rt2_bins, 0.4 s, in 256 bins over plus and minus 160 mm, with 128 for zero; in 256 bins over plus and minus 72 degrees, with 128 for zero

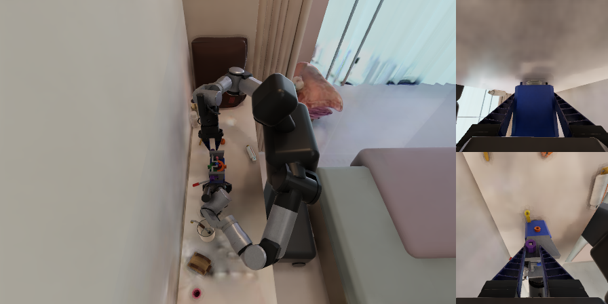R 316 -101 146, -6 26 -96, -100 -2 6, 31. L 292 30 34, 2 -71 -71, 100 4 0, 76. Camera 231 654 1118, 1 -61 -79, -100 -1 0

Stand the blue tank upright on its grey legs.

0 122 130 175 152 133 124 99 128 129 136 128 127 127 169
